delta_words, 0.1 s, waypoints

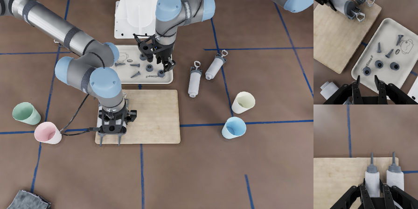R -116 771 270, 0 100 -1, -100 0 -1, 44. L 52 739 522, 0 100 0, -54 0 84, 51. Camera 809, 3 91 41, 100 -4 0

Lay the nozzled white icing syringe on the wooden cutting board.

R down 1 tipnear 1 close 40 L down 50 away 2 tipaway 0 close 1
